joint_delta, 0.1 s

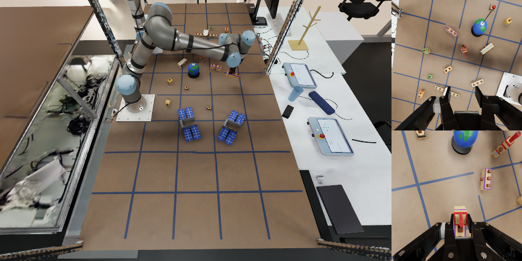R joints 93 -53 71 -102 -76 196, 691 -145 140, -14 24 -96, 26 94 20, 31. L joints -85 -87 -86 -97 91 80, 481 281 398, 0 0 -100, -97 -26 0, 55. Camera 434 -1131 991, -1 49 -87, 100 -1 -1

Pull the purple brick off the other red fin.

R463420552596637726469 L500500500500500500501
